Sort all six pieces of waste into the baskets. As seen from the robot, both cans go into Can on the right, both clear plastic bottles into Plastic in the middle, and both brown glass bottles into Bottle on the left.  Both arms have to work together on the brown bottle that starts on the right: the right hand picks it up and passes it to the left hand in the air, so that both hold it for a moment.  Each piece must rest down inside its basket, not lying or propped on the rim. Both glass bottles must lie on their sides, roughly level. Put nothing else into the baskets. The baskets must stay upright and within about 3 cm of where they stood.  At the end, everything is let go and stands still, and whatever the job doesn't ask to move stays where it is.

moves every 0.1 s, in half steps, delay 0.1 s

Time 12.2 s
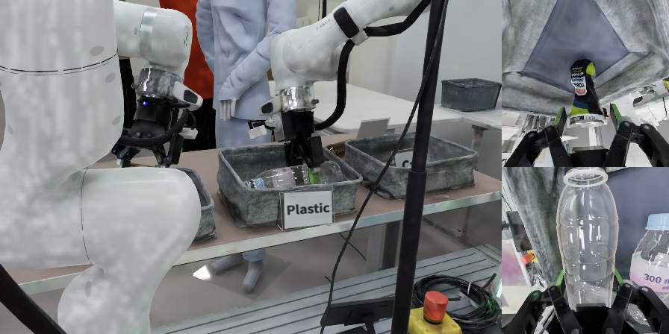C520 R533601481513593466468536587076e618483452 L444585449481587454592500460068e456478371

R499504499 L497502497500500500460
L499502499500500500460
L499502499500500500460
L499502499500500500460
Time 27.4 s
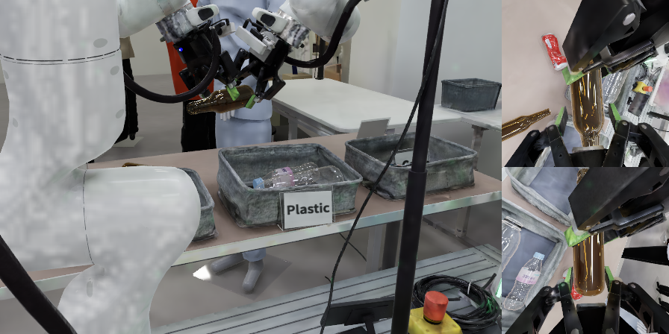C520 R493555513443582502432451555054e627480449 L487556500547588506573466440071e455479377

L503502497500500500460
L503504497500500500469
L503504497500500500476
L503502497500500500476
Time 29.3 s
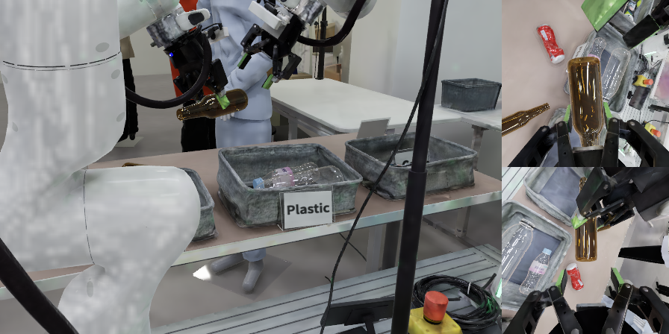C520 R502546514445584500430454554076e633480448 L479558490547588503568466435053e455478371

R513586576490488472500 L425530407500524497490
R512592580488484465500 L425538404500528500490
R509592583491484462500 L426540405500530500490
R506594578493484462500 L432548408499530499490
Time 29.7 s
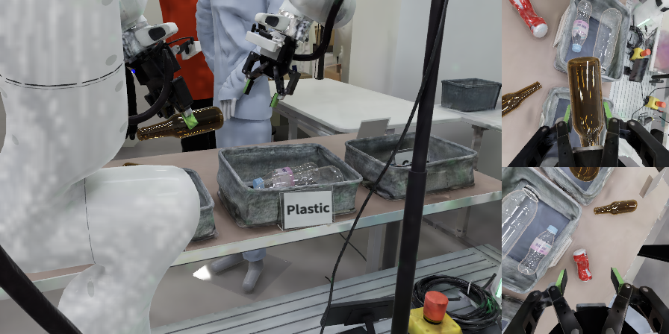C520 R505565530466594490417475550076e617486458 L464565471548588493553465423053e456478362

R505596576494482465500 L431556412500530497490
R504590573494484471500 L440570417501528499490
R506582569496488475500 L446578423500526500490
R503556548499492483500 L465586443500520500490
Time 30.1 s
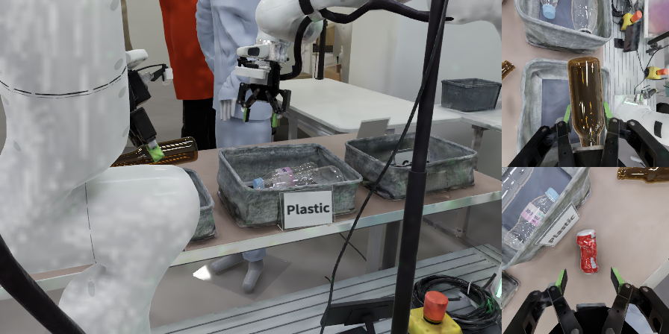C520 R506584545489598485409496541076e600498470 L451579453547587483536464414053e455478360

R502538531498494490500 L479588463500514500490
R502516513 L495578485500508500490
R504508504 L499568492
R501504499 L503548497
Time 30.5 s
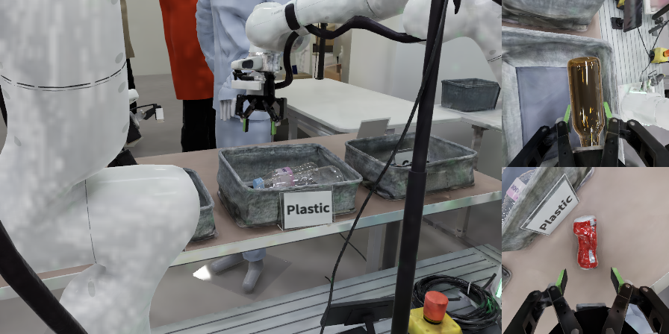C520 R506588549493598484408500539076e595504475 L448595448545587479529463412053e453478363

R501504496 L504542496
R503504497 L504534498
R503504497 L503530500
L503524500
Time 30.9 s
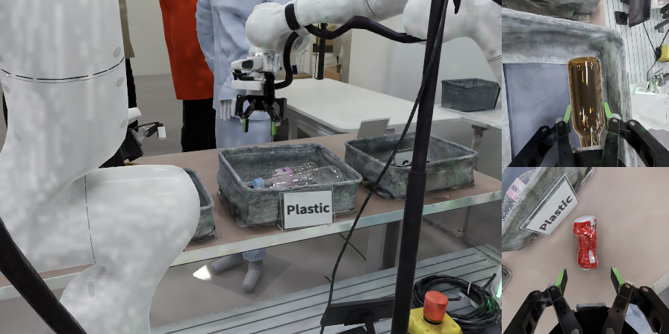C520 R506588549493598484408500539076e595504475 L449602447545587479530464412053e452478366

L501518499
L503510500
L501504501
hold
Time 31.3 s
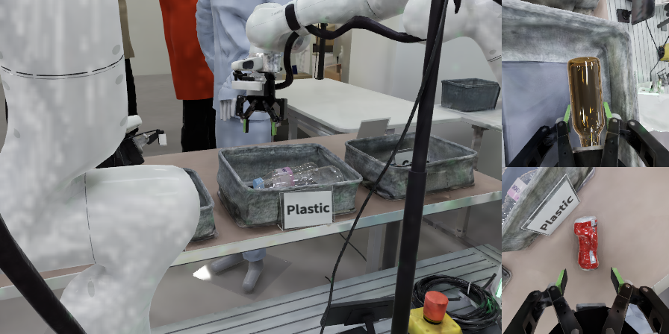C520 R507589548493598483408500539076e595504475 L449605447545587480530464412053e451478368

hold
hold
R499518501 L500500503500500500514
R499536501500496500500 L499498501500502500512
R497556503 L499496501500500500512
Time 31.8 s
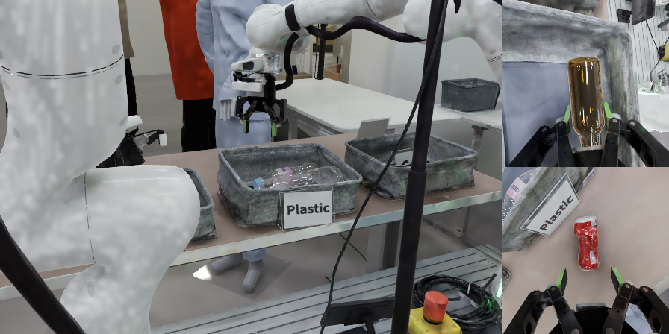C520 R507592548493598483407500538076e595505476 L449605447545587480529464411060e451478368

R496560504500494500500 L499498499500500500505
R496550502 L496480504
R497542500 L492462512
R497530500 L483422522499502501500
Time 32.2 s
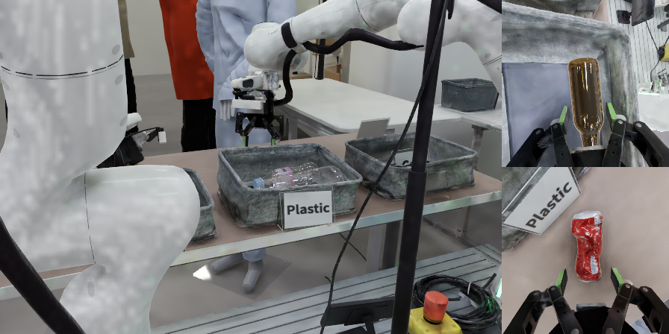C520 R506602549494598483406501535076e593508477 L449601449546587480529465411065e451478367

R497526500 L475402528500506503500
R497520500 L469396553505520510500
R497518500 L470408570508530518500
R497512500500502500460 L473446599510540522500
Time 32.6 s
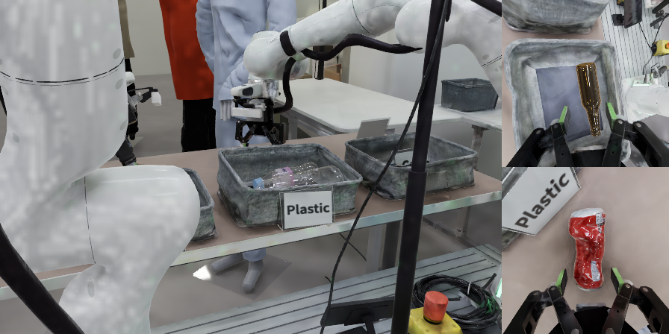C520 R506607549494598483406501535076e592509478 L443581459537591479520471407065e451478368

R497508500500502500460 L476474615514544523500
R497504500500500500460 L475504622517546523506
R499504499500500500460 L478512622523546523506
R497504500500500500460 L482520620522544520506
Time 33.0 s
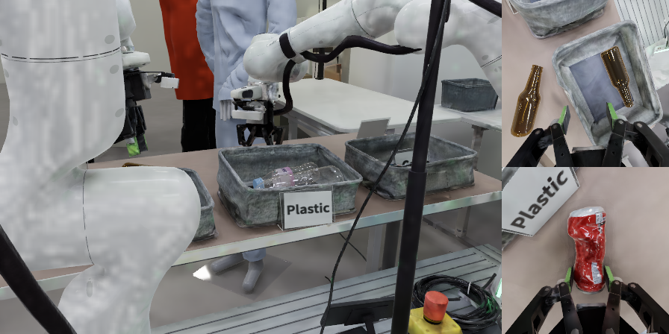C520 R506608549494598483407501536053e592509478 L439579484515597483491484402071e449480382

R499504499500500500460 L481530622524542518500
R499504499500500500460 L484538614521536516500
R500504500500500500460 L487538608519530512500
R500504500 L491528580513520506500
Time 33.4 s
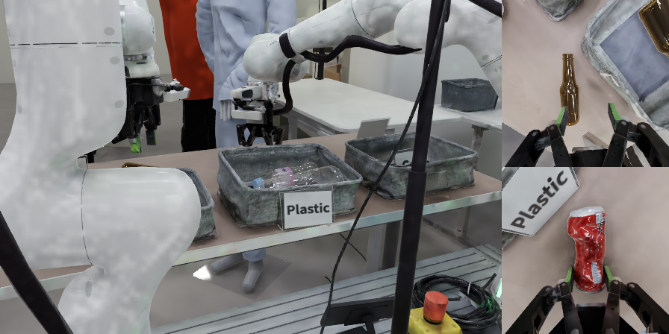C520 R506608549494598483407501535052e592509478 L436586507502600497466497406072e448483395

R500504500 L492520557507512504500
R500504500 L499506523503506503500
R500504500 L499498507
R500504500
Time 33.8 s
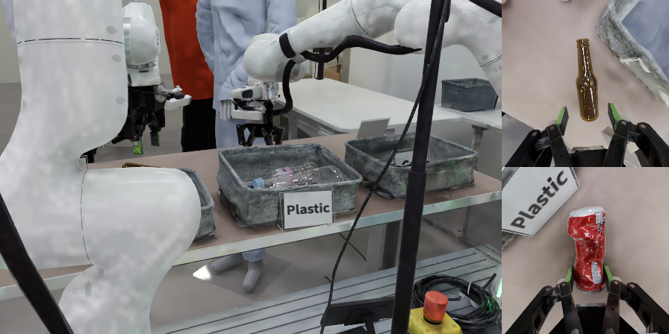C520 R506608549494598483407501535052e592509478 L435589515500600500461500408072e447486401

R500504500
R500504500
R500504500
R500504500
R500504500
R500504500
R500504500
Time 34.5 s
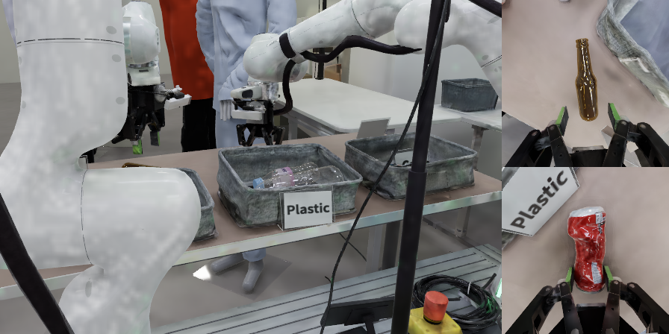C520 R506608549494598483407501535052e592508478 L435588515500600500461500408072e447486401

R500484500 L500518500
R500464500 L500536500
R501418501 L500556503
R503384503500502500490 L499560504
R519370503503508500490 L499552504
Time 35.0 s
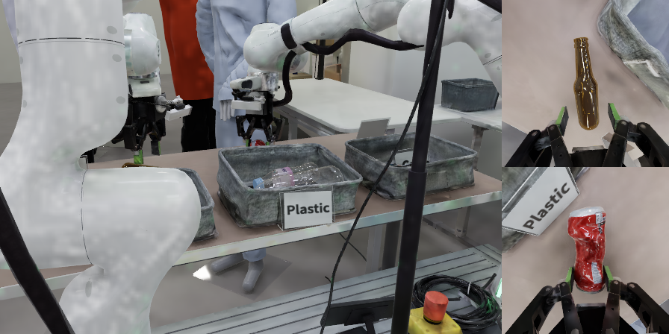C520 R506594549493598484407500536052e595505476 L435598514500600500461500408072e447487404

R534374501504514498490 L500542503
R572398497507516498490 L500530503
R602414494507518498490 L500526500
R630450489508522499490 L499520501
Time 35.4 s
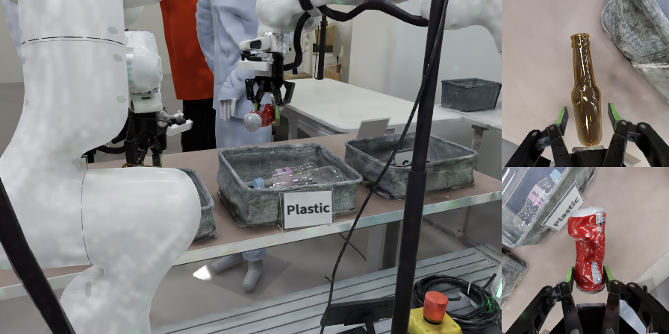C520 R515574549493599488411499545052e604496471 L435604515500600500461500408072e446489406

R633468489510524501490 L499518501
R635488486511524499490 L499512501500500500460
R635494489511526499490 L499508501500500500460
R635504489513526498490 L499504501500500500460
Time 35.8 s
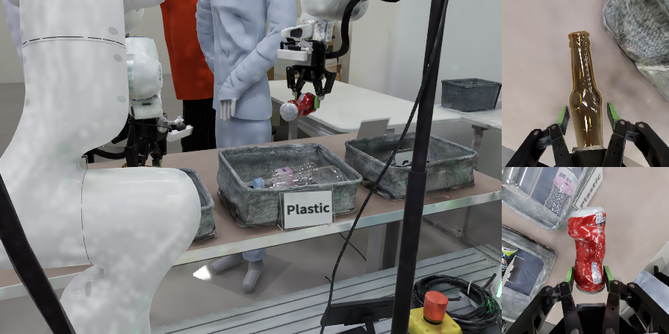C520 R546567547492600497421496562052e626483457 L435607514500600500461500408059e446489408

R637510490513526498490 L500504503500500500470
R635518489511528496490 L500504503500500500477
R634520490511528496490 L500506503500500500477
R634524490511526496490 L499506501500500500477
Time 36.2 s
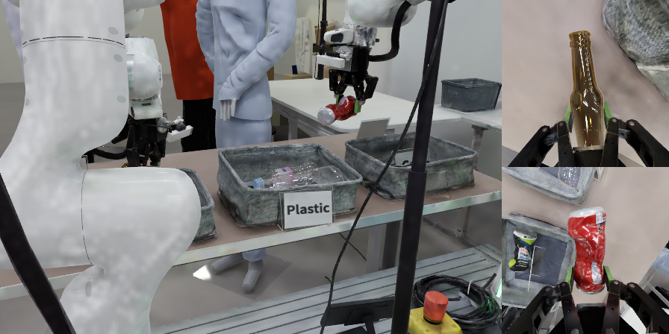C520 R574571545495600506435492576052e645479446 L435607515500600500461500408052e446489408

R633528489511526496490 L500506500
R631536491510524495490 L500504500
R630540492510522495490 L500506500
R617546494507520495490 L500506500
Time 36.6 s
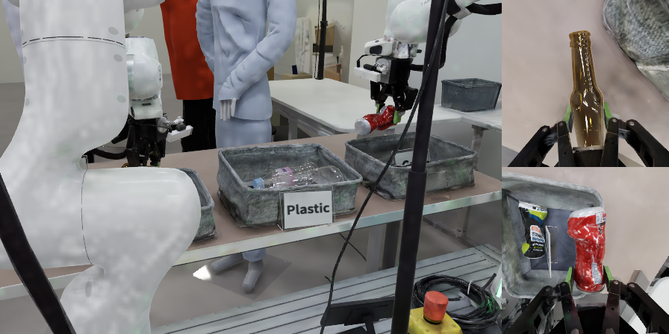C520 R598577544499599512447489584052e656479436 L435607515500600500461500408052e446489408

R610546493507518495490 L500504500
R583546496505512497490 L500504500
R564546500504508498490 L500506500
R536544502 L500506500
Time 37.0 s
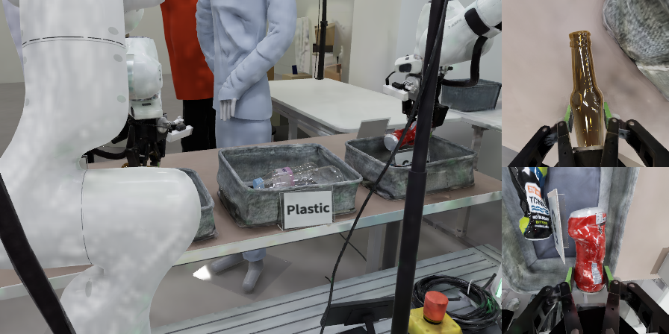C520 R619588542503599516457487589052e660480430 L435607515500600500461500408052e446489408

R522542506501504499490 L500504500
R506536505 L500504500
R506532505 L500506500
R504522504 L500504500
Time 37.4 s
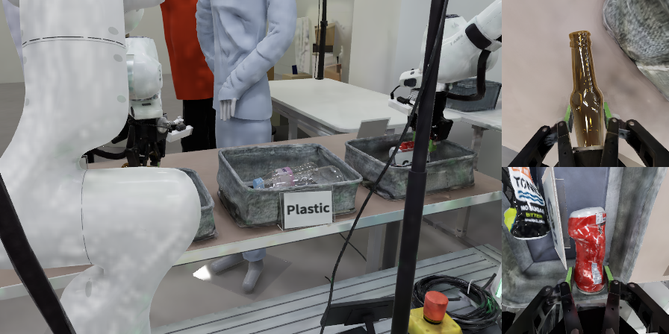C520 R621596543504599516458487590052e658480433 L435607515500600500461500408052e446489408

R506518505 L500504500
R503508505 L500506500
R503502505 L500506500
R503496503 L500504500
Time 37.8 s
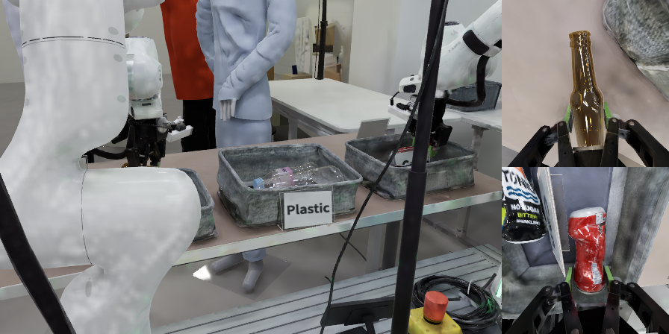C520 R621599543504599516458487590052e656479435 L435607515500600500461500408052e446489408

R503496503 L500504500
R503498503 L500506500
R503498503 L500504500
L500504500
L500504500
L500504500
L500506500
R500498500500500500514 L500486500
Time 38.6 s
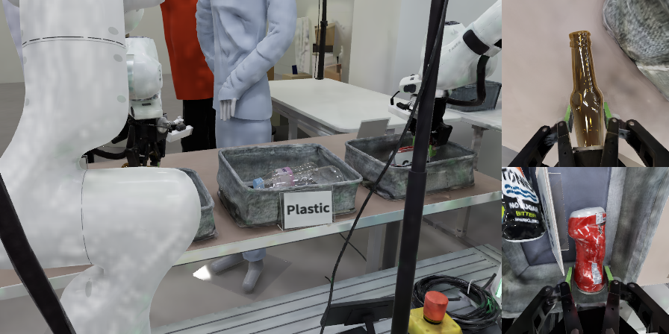C520 R622599543504599516459487590052e656479435 L435607515500600500461500408052e446489407

R500498500500500500513 L500466500
R500496497500500500513 L500424497500498500490
R500496497500500500508 L501396493499496499490
R497480495 L503394457500486497490
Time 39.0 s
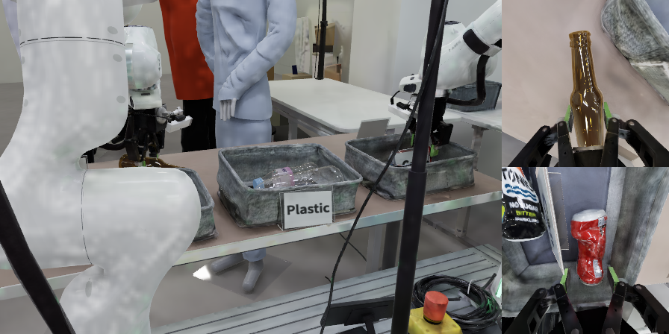C520 R622598543504599516459487590065e657480434 L435595514500600501462501408052e447486400

R494468492 L504410426503478497490
R489438485 L503432391507472498490
R488420481 L504442381507468498490
R491406486 L504464375507464498490
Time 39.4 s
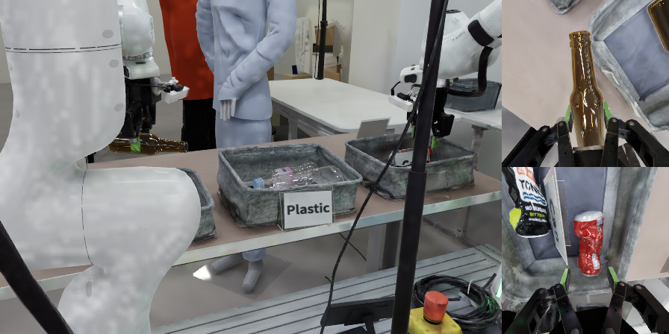C520 R621587541504598517459486590065e660481428 L435580495500600504481504402052e451480379

R497408497 L504476375510462498490
R500434503 L504502372510464498490
R499456501 L505518374508466499490
R496484499 L503552409507472501490
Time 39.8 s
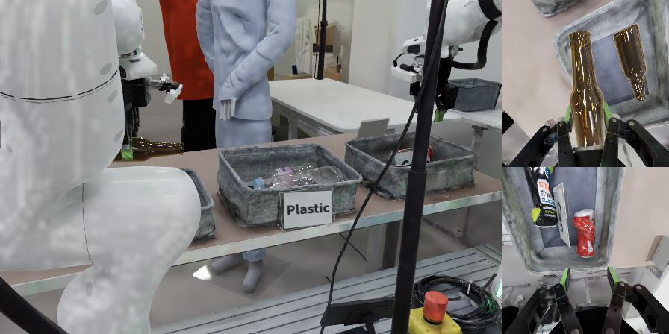C520 R621573541504598517459487590065e664483423 L435579469499600509508509401052e456479354

R496494499 L502572443507478501490
R497500497 L500582479504488501490
R497500497 L501572496503494500490
L501552508
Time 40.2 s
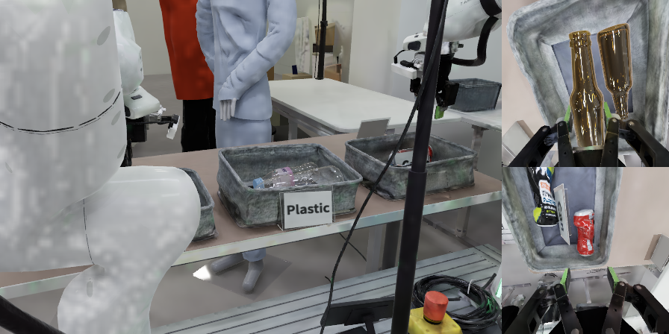C520 R621572541504599517459487590065e664483422 L435594461497599512519512402052e458480347

L501546508
L500534506
L502528504
L502520504
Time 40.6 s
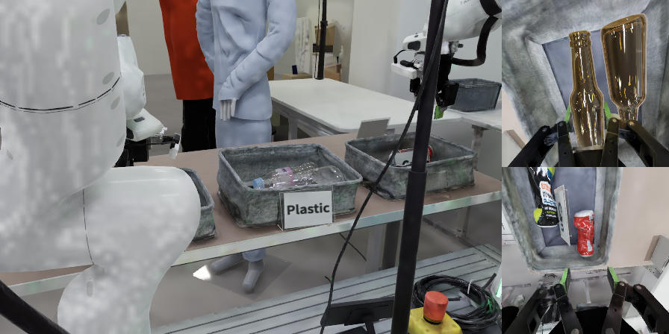C520 R620572541504599516459487590065e664483422 L435603462497599512519512403052e457479354

L502516504
L502508504
hold
L502496504
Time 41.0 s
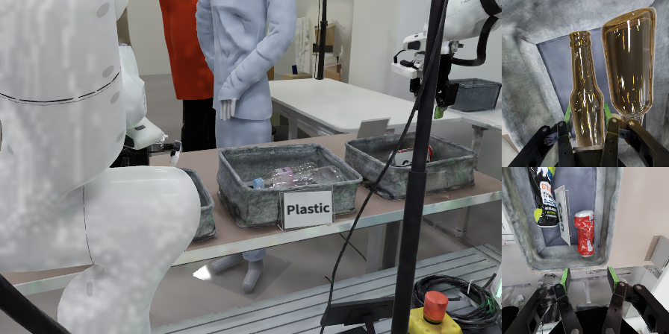C520 R620572541504599516459487590065e664483422 L435606462497599512519512403052e456478356

L500496503
L500496503
L501496501
hold
hold
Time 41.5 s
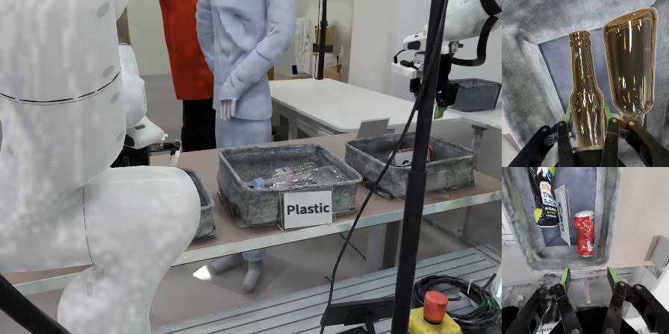C520 R620572541504599516459487590065e664483422 L436605462497599512519512403052e456478356

hold
hold
hold
L500498500500500500514
L500498500500500500512
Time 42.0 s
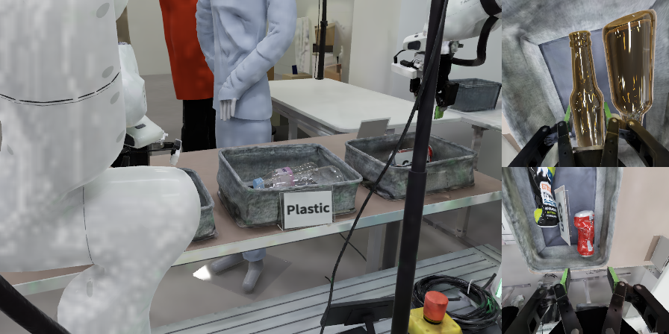C520 R620572541504599516459487590065e664483422 L436605462497599512519512403052e456478356

L500498500500500500512
L501498499500500500506
L501480496
L500462494
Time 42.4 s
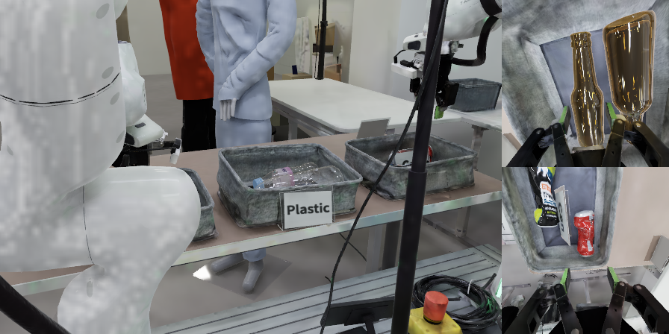C520 R620572541504599516459487590065e664483422 L436604462497599512519512403064e457479353

L501422490
L501400490
L501386493
L500392497
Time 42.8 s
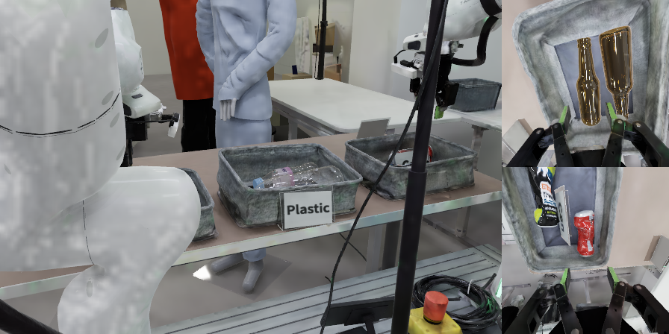C520 R620572541504599516459487590065e664483422 L436584461498599513519513403064e459481343

L499422501
L497446500
L499480499
L499496499
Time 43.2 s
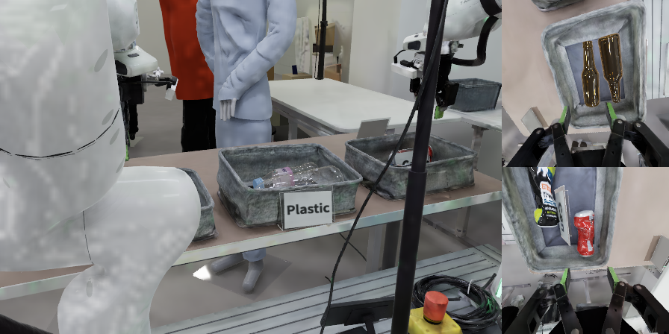C520 R620572541504599516459487590065e664483422 L436572461498599512519512403064e460483337

hold
L497502500
hold
hold
hold
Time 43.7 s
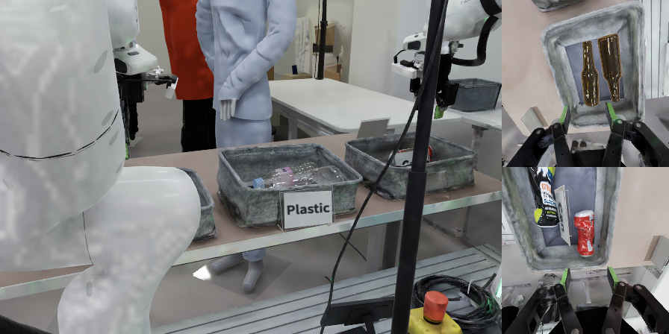C520 R620572541504599516459487590065e664483422 L436572461498599512519512403064e460483337

hold
hold
hold
hold
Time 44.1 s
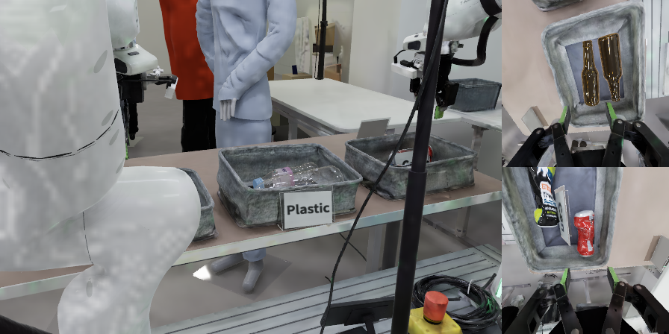C520 R620572541504599516459487590065e664483422 L436572461497599512519512403064e460483337

hold
hold
hold
hold
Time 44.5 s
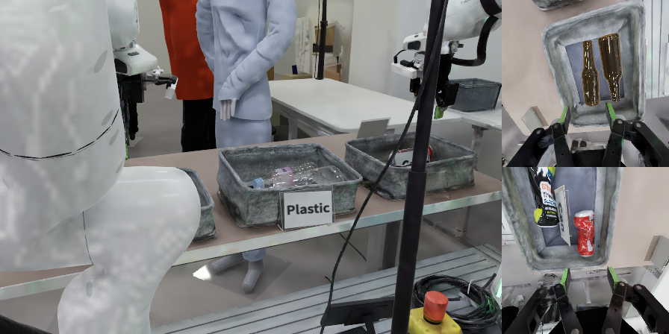C520 R620572541504599516459487590065e664483422 L436572461497599512519512403064e460483337

hold
hold
hold
hold
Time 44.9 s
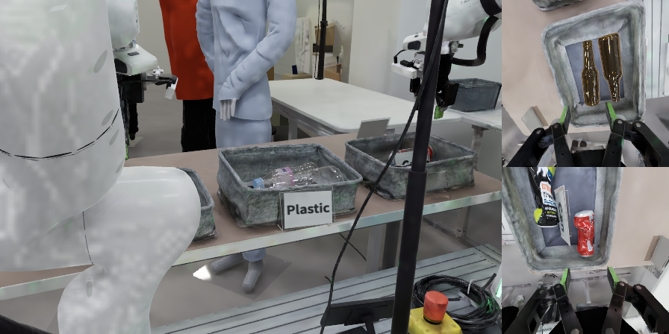C520 R620572541504599516459487590065e664483422 L436572461497599512519512403064e460483337

done
